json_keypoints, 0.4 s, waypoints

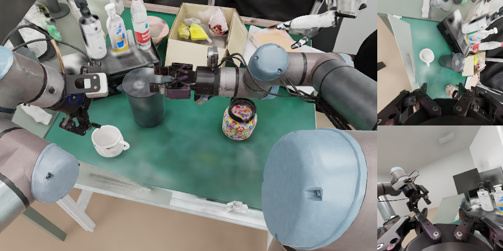R 520 76 332, 6 100 0, 95 -6 -30, 87. L 435 188 318, 41 -34 -84, 78 -35 52, 87. Camera -3 -7 858, 58 -2 -82, -1 -100 1
{"right": {"points": [512.4, -44.0, 331.6, 469.0, 79.0, 348.3, 571.2, 72.5, 316.0]}, "left": {"points": [385.4, 229.7, 418.8, 476.3, 169.5, 345.5, 393.1, 207.1, 289.5]}}

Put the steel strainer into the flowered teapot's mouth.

{"right": {"points": [527.5, -116.3, 290.6, 459.9, -18.1, 235.0, 558.0, 9.9, 269.3]}, "left": {"points": [385.0, 230.1, 418.3, 476.1, 169.6, 345.2, 392.6, 207.6, 289.0]}}
